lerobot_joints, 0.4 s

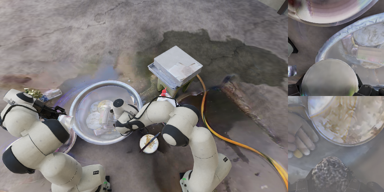R joints 36 34 14 -109 -10 139 29, 404 153 57, -2 0 -100, 44 -90 -1, 55. L joints 13 5 29 -119 -24 86 -36, 362 511 272, -15 -65 -75, 99 -12 -10, 77. Camera -110 9 1282, 55 -2 -84, -4 -100 0
{"right_j1.pos": 35.8, "right_j2.pos": 33.7, "right_j3.pos": 14.3, "right_j4.pos": -108.5, "right_j5.pos": -10.2, "right_j6.pos": 139.3, "right_j7.pos": 29.5, "right_grip.pos": 63, "left_j1.pos": 13.0, "left_j2.pos": 4.8, "left_j3.pos": 29.4, "left_j4.pos": -118.7, "left_j5.pos": -24.4, "left_j6.pos": 86.0, "left_j7.pos": -36.1, "left_grip.pos": 88}

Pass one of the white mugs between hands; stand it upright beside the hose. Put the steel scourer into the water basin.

{"right_j1.pos": 37.2, "right_j2.pos": 37.4, "right_j3.pos": 13.2, "right_j4.pos": -105.7, "right_j5.pos": -12.1, "right_j6.pos": 140.9, "right_j7.pos": 30.4, "right_grip.pos": 21, "left_j1.pos": 12.4, "left_j2.pos": 1.6, "left_j3.pos": 28.9, "left_j4.pos": -120.7, "left_j5.pos": -25.9, "left_j6.pos": 85.4, "left_j7.pos": -38.6, "left_grip.pos": 42}
